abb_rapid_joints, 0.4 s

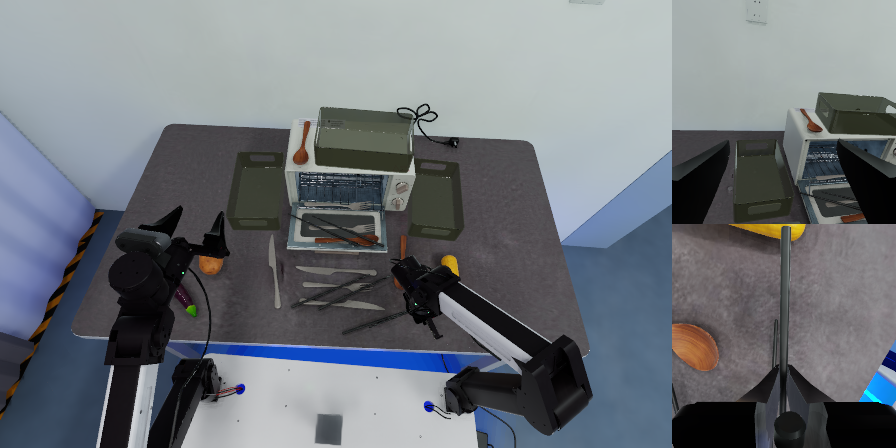R joints 34 77 45 -54 13 100, 205 -210 57, 17 -14 -98, -91 -39 -11, 5. L joints 2 36 49 -18 13 -5, 269 275 359, 98 -18 -8, -17 -98 12, 88. Camera -90 8 939, 52 0 -85, 4 -100 2
T_ROB_R: MoveAbsJ [33.6,77.4,45.5,-53.8,13.0,99.8], vmax, fine, tool0;
T_ROB_R: g_MoveTo 5.4;
T_ROB_L: MoveAbsJ [2.3,35.9,49.4,-17.6,12.6,-5.4], vmax, fine, tool0;
T_ROB_L: g_MoveTo 87.8;

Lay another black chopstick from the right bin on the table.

T_ROB_R: MoveAbsJ [36.5,75.5,40.1,-50.5,12.9,104.2], vmax, fine, tool0;
T_ROB_R: g_MoveTo 0.0;
